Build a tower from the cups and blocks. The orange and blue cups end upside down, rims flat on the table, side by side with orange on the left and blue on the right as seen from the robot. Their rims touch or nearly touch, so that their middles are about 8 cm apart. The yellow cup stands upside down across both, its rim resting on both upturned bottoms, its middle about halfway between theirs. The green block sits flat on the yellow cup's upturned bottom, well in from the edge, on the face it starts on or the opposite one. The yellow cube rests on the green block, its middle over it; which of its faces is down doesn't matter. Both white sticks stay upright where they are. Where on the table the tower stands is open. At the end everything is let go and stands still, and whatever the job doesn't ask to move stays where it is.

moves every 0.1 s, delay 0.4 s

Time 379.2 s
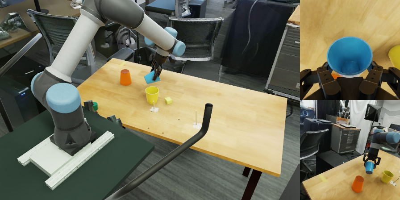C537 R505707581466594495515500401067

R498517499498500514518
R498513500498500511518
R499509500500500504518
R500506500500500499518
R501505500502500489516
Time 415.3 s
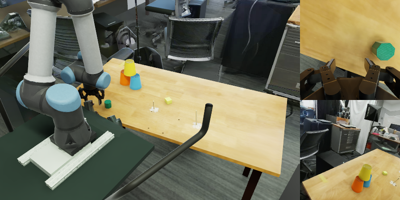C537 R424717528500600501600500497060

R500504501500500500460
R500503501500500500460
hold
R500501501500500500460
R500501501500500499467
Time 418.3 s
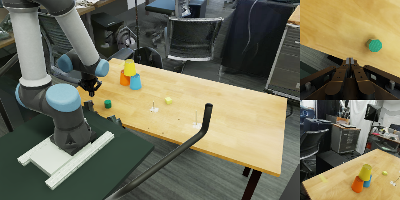C537 R424701527500600500600500496001

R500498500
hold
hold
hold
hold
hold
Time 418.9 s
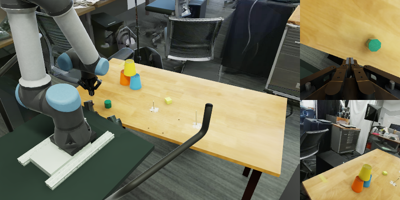C537 R424700527500600500600500496001

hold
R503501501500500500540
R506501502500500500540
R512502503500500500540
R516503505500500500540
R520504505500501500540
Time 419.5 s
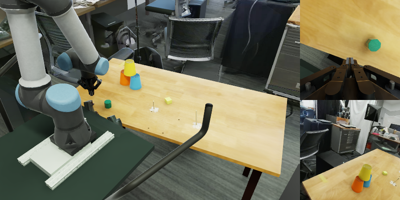C537 R424699527500600500600500496001

R521506506500501500537
R522507506500501500524
R522509506500501500524
R522511506500501500514
R521512506
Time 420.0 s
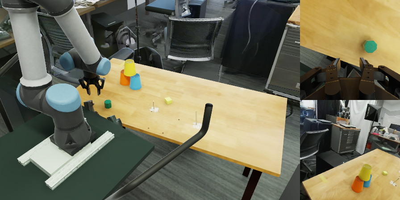C537 R427700528500600500600500496041

R520514506
R519516505
R517518505
R516520504
R514521504
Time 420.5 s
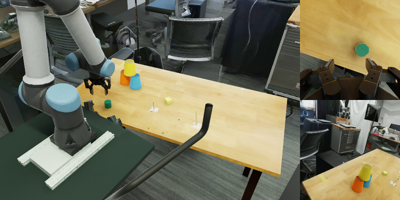C537 R434702530500600500600500495065

R512522503
R510523503
R509524502
R507525502
R506525501
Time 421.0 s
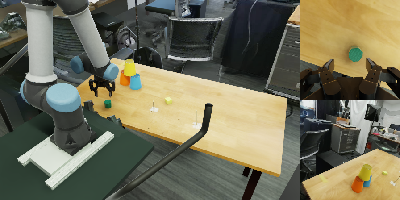C537 R439707532500600500600500495064

R505525501
R504525501
R503523500
R501521500
R501516500
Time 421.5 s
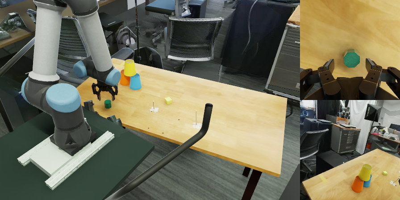C537 R442714533500600500600500495064

R500512500
R500508500500501500460
R500506500500501500460
R500504500500500500460
R500503499
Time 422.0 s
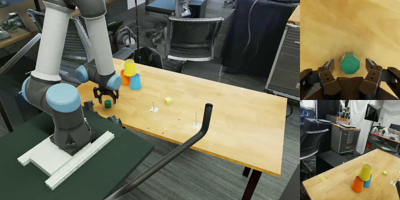C537 R442720533500600500600500495064

R499502499499500500460
R499502499499500500462
R499499499499500500465
R499496499499500500465
R499490499500500500465
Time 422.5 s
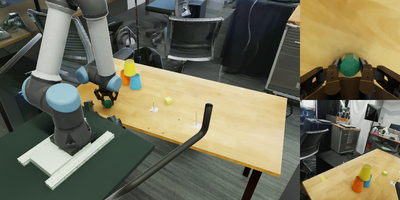C537 R443722533500600500600500494036

R499485499
R499480499
R499482499
R499480499
R499479499
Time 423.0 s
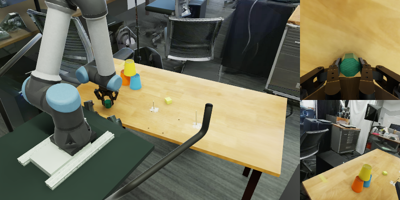C537 R443721533500600500600500494035

R499478499
R499481499
R499480499
R499479499
R499477499
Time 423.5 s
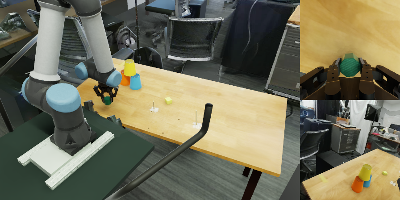C537 R443715533500600500600500494035

R500480500
R500479500
R500479500
R500477500
R500480500
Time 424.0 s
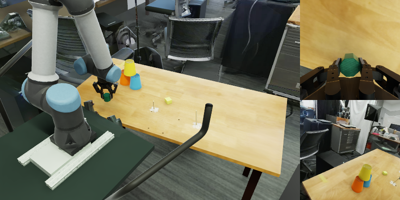C537 R442709533500600500600500494035

R500482500
R500485500
R500489500
R500493500
R500496500
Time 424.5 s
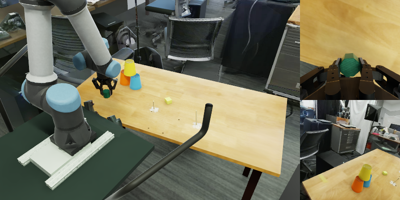C537 R442703533500600500600500494035

R500497500
hold
hold
hold
R503498504
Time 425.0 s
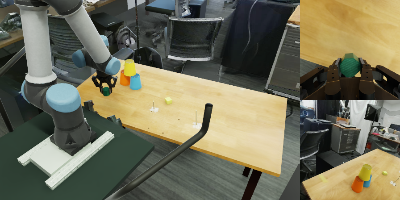C537 R442700533500600500600500494035

R510493516
R520486534
R532475555
R542464574
R549452588
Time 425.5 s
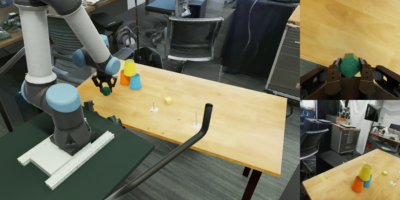C537 R443699533500600500600500494035

R552441597
R552433601
R538447577
R534443574
R530443568
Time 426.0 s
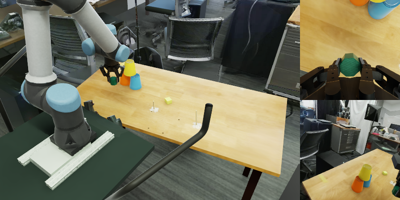C537 R453691550500600501600500494035

R527441564
R523445557
R516457543
R510472528
R504485517
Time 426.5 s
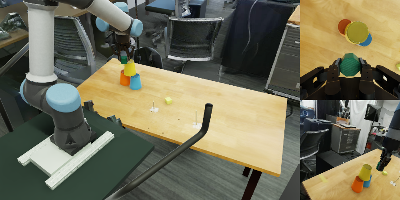C537 R466672575500600501600500494035

R501494509
R499500505
R499502503
R498503501
R498504501
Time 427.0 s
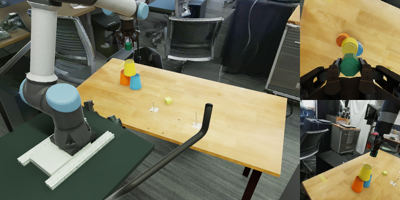C537 R471659587500600501600500494035

R499503500
R499502500
hold
hold
hold
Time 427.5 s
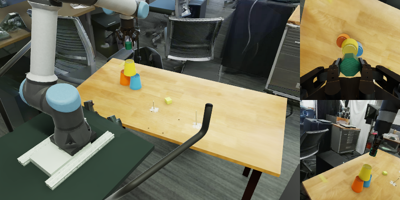C537 R471659588500600500600500494035

hold
R501503500
R501506500
R500511500
R500515499
R500519499
R500521499
R500522499
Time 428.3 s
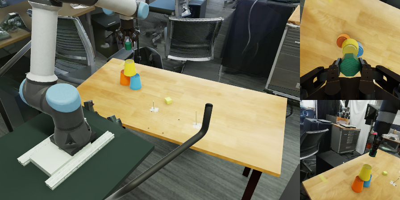C537 R471660588500600500600500494035

R500523499
R500523499
R500523499
R500523499
R500523499
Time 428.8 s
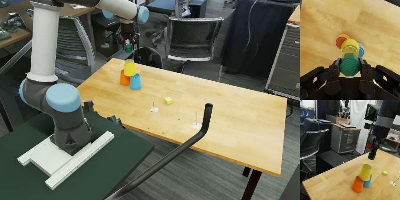C537 R471665588500600501600500494035

R500523499
R500523499
R500521499
R500519499
R500515499
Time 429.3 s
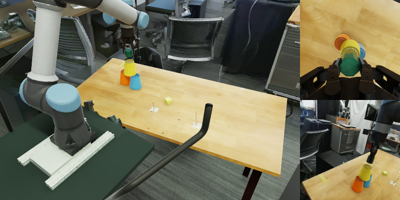C537 R471672588500600501600500494035

R500511499
R500508499
R500505499
R500504499499500500530
R500503499499500500530
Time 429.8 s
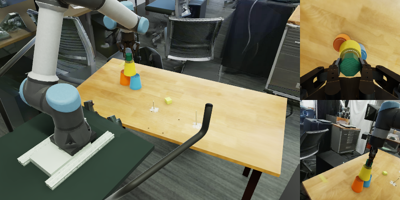C537 R471677588500600501600500494035

R500497499499500500530
R500492500499500500530
R500485500500500500526
R500479501500500500511
R501475501
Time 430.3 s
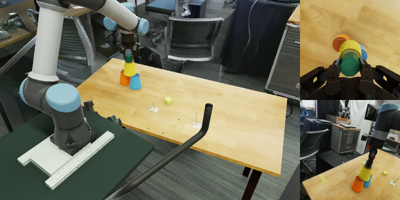C537 R471679588500600500600500494037

R501472501
R501471501
R501470501
R501470501
R501473501
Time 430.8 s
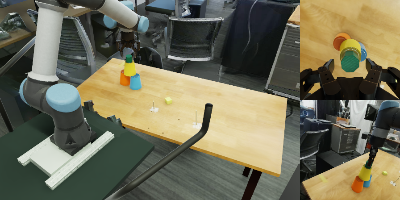C537 R471676588500600499600500494065

R501473501501500500520
R500473501501500500520
R500472501501500500520
R501471501501500500520
R501470501501500500508
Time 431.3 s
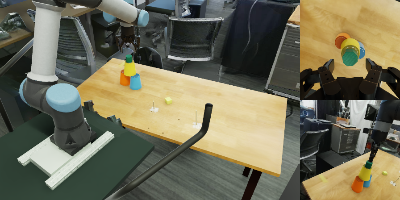C537 R471669588500600499600500494065

R501470500
R501470500
R501473500
R501475500
R501478500
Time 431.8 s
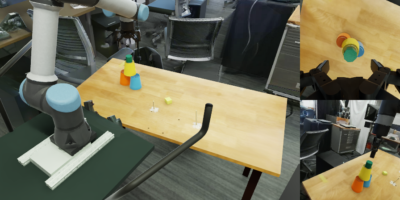C537 R471662588500600499600500494085

R501483501
R502487501
R502490501
R501492500
R501493500
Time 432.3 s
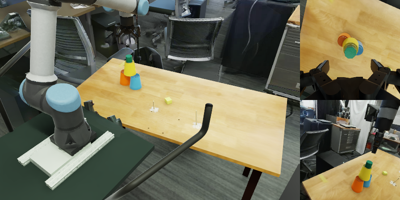C537 R470656588500600499600500494085

R501494500
R501495500
R501496500
R501498500
hold
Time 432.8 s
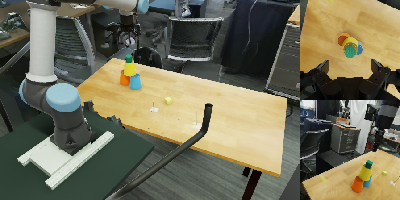C537 R471654588500600499600500494085

hold
hold
hold
R510509497500504500500
R538531488500516500500
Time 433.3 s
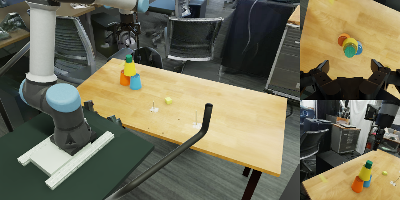C537 R471652588500600500600500494085

R575562470500532500500
R611596446499550500500
R596586450499544500500
R571566459499533500500
R579578441499540500500
R590594418500550501500
R576581427500544501500
R555563442500533501500
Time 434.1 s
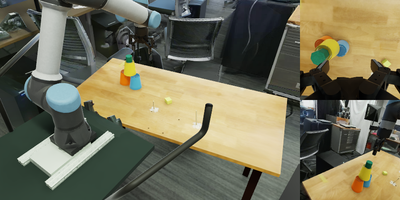C537 R493669579500600500593500463085

R553566431500536501500
R549567425499538501500
R543563428499536500500
R531548444499528500500
R518532463499518500500
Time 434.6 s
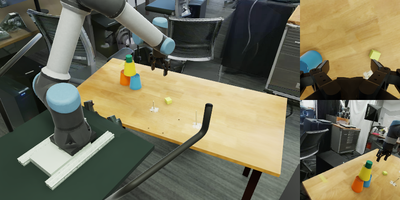C537 R516691561500600501570500428085

R508519479500509501500
R502512489500504501500
R499508494
R498505497
R498503499
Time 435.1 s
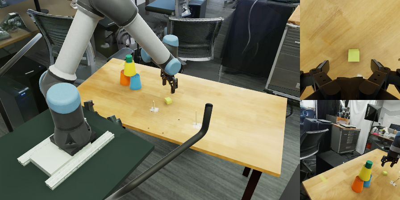C537 R528705544501600500544500410085

R498501501
R499500502
R499499502
R500498502
R500498502
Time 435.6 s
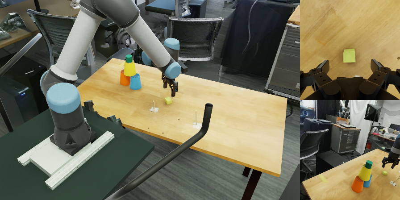C537 R528708541500600500541500409085

R500498502
R500498502
R501498501
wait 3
R501502500500500500475
R500505500500500500475
R500511500500500500475
R500517499
R500521499500500500488
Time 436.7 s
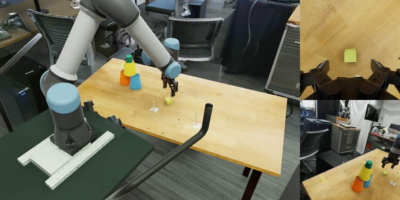C537 R528708542500600500542500409085

R499524499
R498526499
R498527498499499500500
R498528498
R498527498
